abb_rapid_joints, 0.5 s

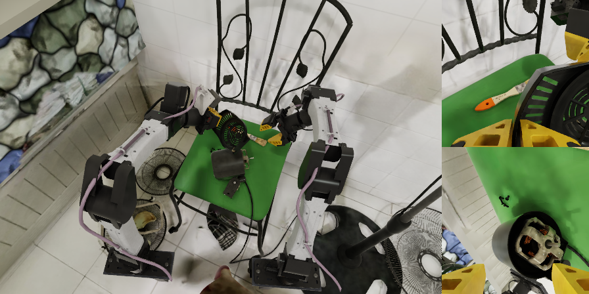R joints -6 127 115 -84 -44 19, 423 -158 162, 1 70 -71, -45 -63 -63, 45. L joints -14 101 77 -15 39 19, 440 16 219, 44 -76 -48, -82 -56 12, 4. Camera -99 -21 919, 52 2 -86, 7 -100 1
T_ROB_R: MoveAbsJ [-6.1,126.6,115.4,-84.1,-44.2,18.7], vmax, fine, tool0;
T_ROB_R: g_MoveTo 45.0;
T_ROB_L: MoveAbsJ [-13.6,101.0,77.3,-15.0,39.5,18.6], vmax, fine, tool0;
T_ROB_L: g_MoveTo 3.9;

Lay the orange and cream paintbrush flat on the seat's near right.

T_ROB_R: MoveAbsJ [-2.1,130.2,121.7,-81.8,-32.8,-1.2], vmax, fine, tool0;
T_ROB_R: g_MoveTo 44.0;
T_ROB_L: MoveAbsJ [-9.0,104.7,88.4,-29.5,32.0,15.5], vmax, fine, tool0;
T_ROB_L: g_MoveTo 0.0;
